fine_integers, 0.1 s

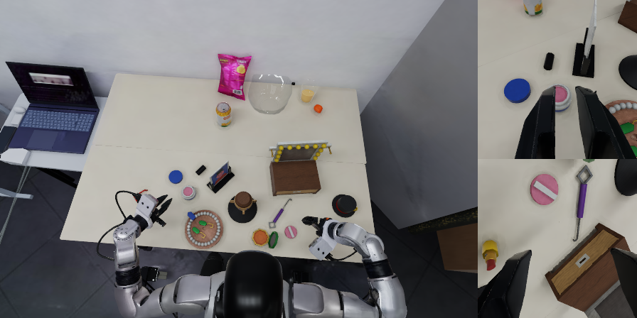R 206 -199 147, 23 36 -91, 45 79 42, 64. L 257 283 173, 77 -48 -42, -52 -85 0, 16. Camera 56 42 1001, 40 2 -92, 7 -100 1
20595,-19873,14720,7571,28486,6216,6448,25697,28334,17331,23333,-6556,14903,1566

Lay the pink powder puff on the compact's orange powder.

20179,-18913,12829,5142,28931,4717,6538,25698,28339,17335,23329,-6543,14910,1746
